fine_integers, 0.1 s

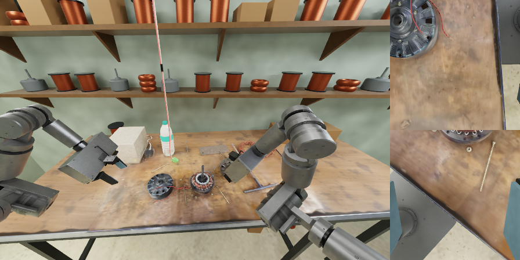R 385 -136 287, 28 26 -92, 67 -75 0, 51. L 398 302 273, 8 -43 -90, -100 0 -9, 62. Base. Head 0 30. Camera 67 1 658, 86 1 -51, 0 -100 -1
38549,-13616,28689,-27577,-10499,-5475,5132,39782,30216,27290,19870,-20350,5422,6181,0,0,0,-1,5238

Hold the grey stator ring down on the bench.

38572,-13639,28690,-27581,-10497,-5483,5096,39780,30243,27316,19876,-20364,5449,6056,1012,18,-7,0,5237
